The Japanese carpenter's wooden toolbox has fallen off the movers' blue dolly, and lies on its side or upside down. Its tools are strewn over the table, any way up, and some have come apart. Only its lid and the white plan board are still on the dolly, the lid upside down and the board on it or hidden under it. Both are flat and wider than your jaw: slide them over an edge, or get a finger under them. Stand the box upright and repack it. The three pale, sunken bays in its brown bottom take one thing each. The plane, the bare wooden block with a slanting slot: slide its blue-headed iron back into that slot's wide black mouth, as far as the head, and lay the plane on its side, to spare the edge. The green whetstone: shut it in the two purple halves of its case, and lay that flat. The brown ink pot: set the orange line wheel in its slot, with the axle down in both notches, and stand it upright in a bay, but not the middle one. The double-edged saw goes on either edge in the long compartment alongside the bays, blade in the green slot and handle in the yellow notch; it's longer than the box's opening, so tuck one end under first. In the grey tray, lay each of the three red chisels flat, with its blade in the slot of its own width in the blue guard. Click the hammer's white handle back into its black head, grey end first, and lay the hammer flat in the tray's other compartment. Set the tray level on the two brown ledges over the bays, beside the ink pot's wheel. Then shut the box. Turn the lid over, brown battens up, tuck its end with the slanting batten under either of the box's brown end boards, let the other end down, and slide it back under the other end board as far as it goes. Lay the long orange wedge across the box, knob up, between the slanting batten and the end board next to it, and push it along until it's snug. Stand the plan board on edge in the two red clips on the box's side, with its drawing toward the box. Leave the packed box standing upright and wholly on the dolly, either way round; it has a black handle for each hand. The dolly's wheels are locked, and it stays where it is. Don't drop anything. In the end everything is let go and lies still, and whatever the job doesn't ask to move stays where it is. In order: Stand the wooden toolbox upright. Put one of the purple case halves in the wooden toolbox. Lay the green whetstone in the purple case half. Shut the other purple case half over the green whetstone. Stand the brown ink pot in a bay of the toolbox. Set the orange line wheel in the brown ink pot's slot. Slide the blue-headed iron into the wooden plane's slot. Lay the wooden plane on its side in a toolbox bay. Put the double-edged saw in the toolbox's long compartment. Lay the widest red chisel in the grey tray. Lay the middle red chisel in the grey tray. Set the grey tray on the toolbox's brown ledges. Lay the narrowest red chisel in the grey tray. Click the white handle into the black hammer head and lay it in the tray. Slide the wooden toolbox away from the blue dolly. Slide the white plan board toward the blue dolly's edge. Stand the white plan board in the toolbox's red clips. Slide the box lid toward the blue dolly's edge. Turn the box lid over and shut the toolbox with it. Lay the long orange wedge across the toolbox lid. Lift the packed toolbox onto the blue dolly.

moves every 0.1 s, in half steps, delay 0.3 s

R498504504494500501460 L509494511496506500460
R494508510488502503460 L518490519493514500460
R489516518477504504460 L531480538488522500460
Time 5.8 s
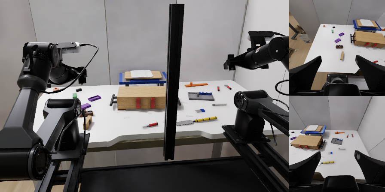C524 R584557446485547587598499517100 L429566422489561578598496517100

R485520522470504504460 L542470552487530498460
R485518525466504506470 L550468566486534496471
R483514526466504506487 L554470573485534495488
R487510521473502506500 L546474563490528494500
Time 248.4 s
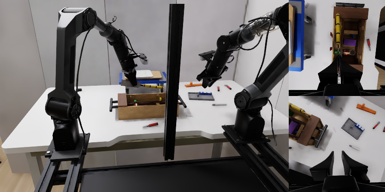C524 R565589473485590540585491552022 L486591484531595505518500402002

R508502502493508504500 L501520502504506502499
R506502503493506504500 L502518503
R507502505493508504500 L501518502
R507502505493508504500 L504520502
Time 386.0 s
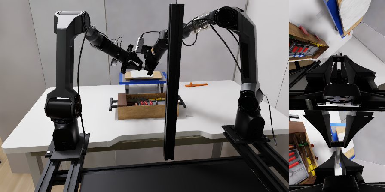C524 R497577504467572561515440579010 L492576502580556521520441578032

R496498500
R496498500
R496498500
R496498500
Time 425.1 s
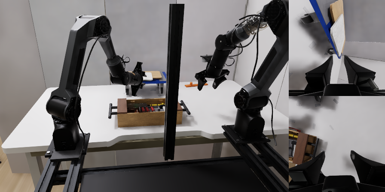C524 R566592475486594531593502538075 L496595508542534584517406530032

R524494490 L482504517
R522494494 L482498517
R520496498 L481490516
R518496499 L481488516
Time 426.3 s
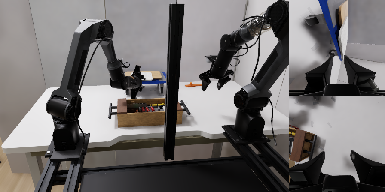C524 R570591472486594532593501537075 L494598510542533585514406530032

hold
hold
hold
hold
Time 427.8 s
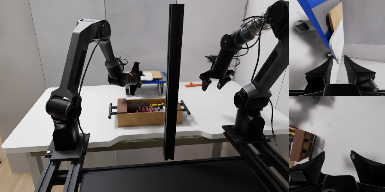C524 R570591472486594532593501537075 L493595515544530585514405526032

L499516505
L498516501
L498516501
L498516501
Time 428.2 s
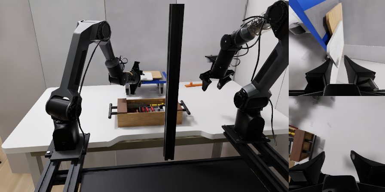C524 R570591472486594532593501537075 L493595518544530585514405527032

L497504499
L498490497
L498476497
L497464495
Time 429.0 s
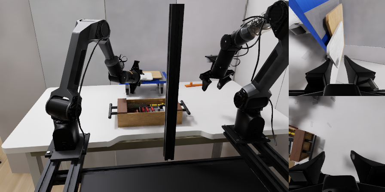C524 R570591472486594532593501537075 L493594518543532584514405529032

L498492497
L498492497
L498494497
L499496498
hold
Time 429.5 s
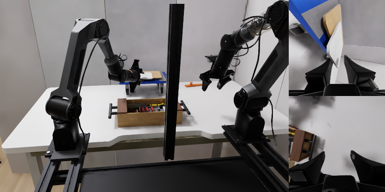C524 R570591472486594532593501537075 L492593518544532584514405529032

hold
L499486498500502500468
L498474497500502500468
L498466497500502500484
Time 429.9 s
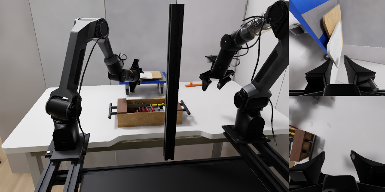C524 R570591472486594532593501537075 L492593518544532584514405529032

L499474494498500501494
L499494494495500503495
L498494497498500501495
L500496500
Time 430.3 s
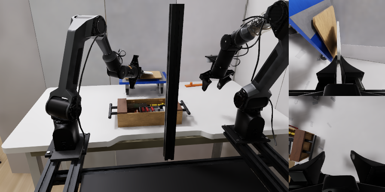C524 R570591472486594532593501537075 L492587517544531584514405527006

hold
L501496502
L501496502
hold
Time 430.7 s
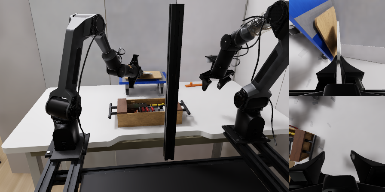C524 R570591472486594532593501537075 L492587517544533584514406529006

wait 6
L503476501
L506456499
L504448500488496500495
L500454500477490497495
L499464494465488495495
L499472487457486493495
L504474475451488491495
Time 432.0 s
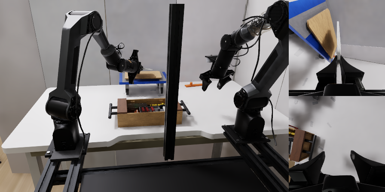C524 R570591472486594532593501537075 L491580517543534584514406531006

L508472463451490491495
L514468448452492489495
L518464439452496489495
L523466429451500487495
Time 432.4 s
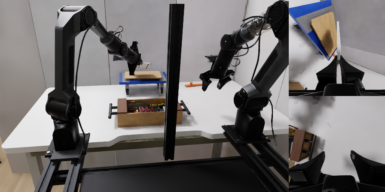C524 R570591472486594532593501537075 L491574515538551577508415552006

L525468423451502487495
L521484425449502488495
L519496429449500488495
L517514437449498488495
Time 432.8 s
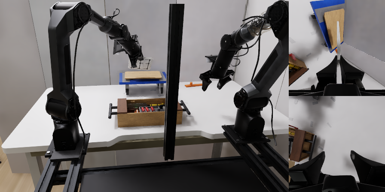C524 R570591472486594532593501537075 L492566506539567564501431572006

L515526443447496489495
L515530445447494489495
L514536448447494489495
L514538448446494490495
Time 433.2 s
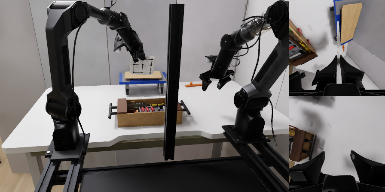C524 R570591472486594532593501537075 L495564496543578545497451587006

L515534445446494490495
L516534444447496492495
L516534447452496493495
L514528460465498495495
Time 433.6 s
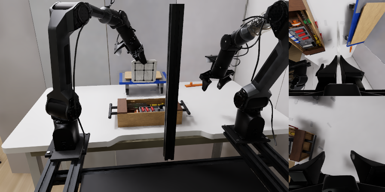C524 R570591472486594532593501537075 L496568488546585526492475597006

L510530473477498497495
L509532483485500497495
L505536485487500498495
L506538487490500499495
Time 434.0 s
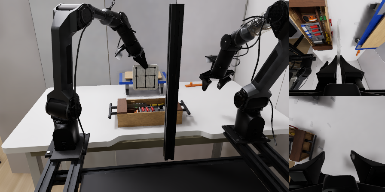C524 R570591472486594532593501537075 L498571482548587509490495599006

L507536492493500500495
L508534493495500499495
L508532493495500499495
L507530492495500499495
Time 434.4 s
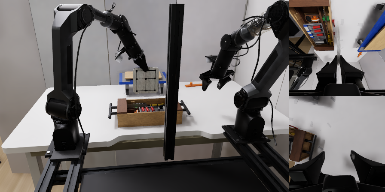C524 R570591472486594532593501537075 L498574480549587507489499599006

L508524493495500499495
L508520493493500500495
L508516493493500500495
L508516493493500500495
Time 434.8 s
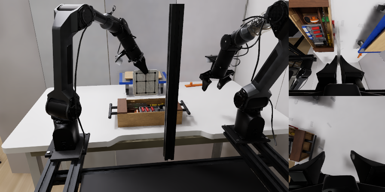C524 R570591472486594532593501537075 L498576480549587507489498599006

L508514493495500499495
L507514492495500499495
L505512493
L504508495
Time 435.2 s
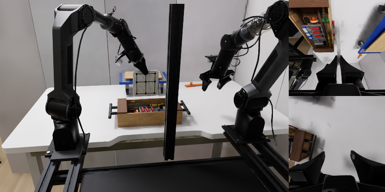C524 R570591472486594532593501537075 L498577480548587507489499599006

L503504498
hold
hold
hold
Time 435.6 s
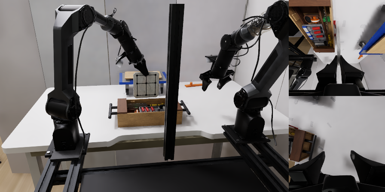C524 R570591472486594532593501537075 L498579479549587505488501599006

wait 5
L504496495502502496495
L509492492506502494495
L508494486506502494495
L507492484504500495495
L503492482
L503492482
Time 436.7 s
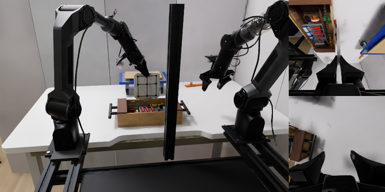C524 R570591472486594532593501537075 L499579478550586505489501599006

L502492487
L500492493
L499490498
L499490498
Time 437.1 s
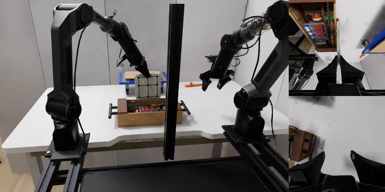C524 R570591472486594532593501537075 L500580476551586505490500599006

L498496501
L498500501
L497508502
L498514504
L496520505
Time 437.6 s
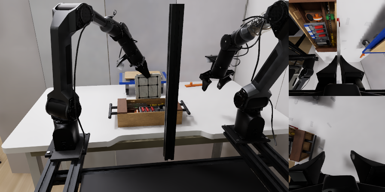C524 R570591472486594532593501537075 L500580475551586506490500599006

L497526506
L497532506
L497532506
L495526507
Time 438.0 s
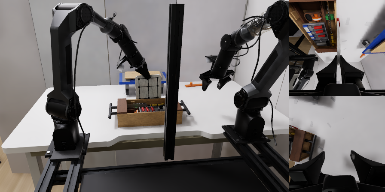C524 R570591472486594532593501537075 L500581475552585506490499599006

L494522506
L494522506
L496522505
L496518505
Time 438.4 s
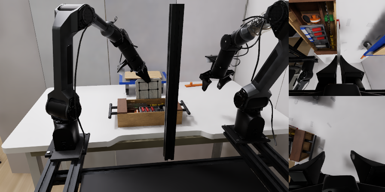C524 R570591472486594532593501537075 L501585475552585506490499600006

L496516505
L496518505
L496514505
L496510505
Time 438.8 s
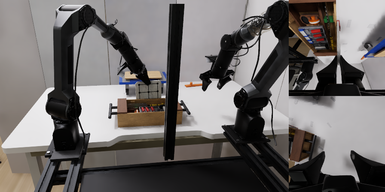C524 R570591472486594532593501537075 L501588475552585506490499600006

L496506505
L496506505
L496504505
L496502505
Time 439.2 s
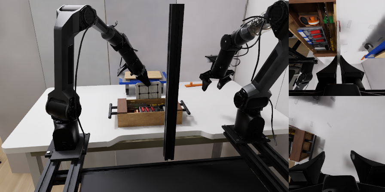C524 R570591472486594532593501537075 L501589475552585506490499600006

L498500504
L497500502
L497500502
hold
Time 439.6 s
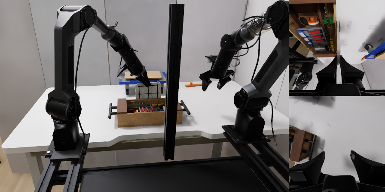C524 R570591472486594532593501537075 L500590476552585506490500599006

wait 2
L498500501501500502514
L498500501501500502507
hold
L502500496
L504500495
L504500495
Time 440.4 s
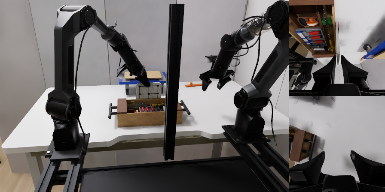C524 R570591472486594532593501537075 L500590477552585507489499599014

L502498496
L502498496
L502498496
hold
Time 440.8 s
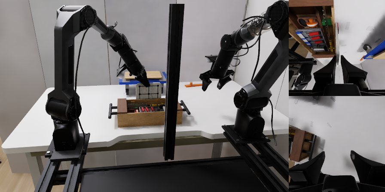C524 R570591472486594532593501537075 L500590477551585507489498599013

hold
L500494500
L496490500
L493486500
L491484496
L485476495
L482470497
L475460496
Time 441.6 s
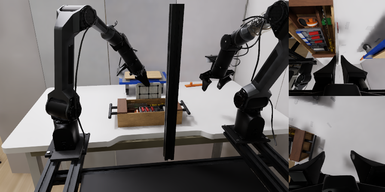C524 R570591472486594532593501537075 L500589477551586507489498599013

L469454495
L476466495
L486482496
L494494497
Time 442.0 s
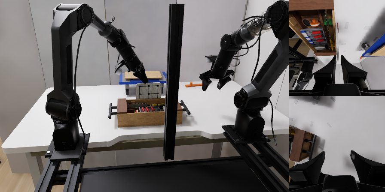C524 R570591472486594532593501537075 L497585476551585507490498599013

L495496499
L495496499
L495496499
L497496499
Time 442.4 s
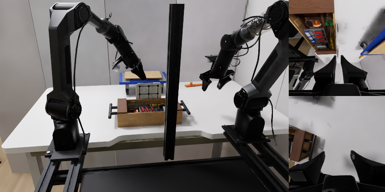C524 R570591472486594532593501537075 L495582476552585507490498599013

hold
hold
hold
R493500511500500500460 L493492508505506504507
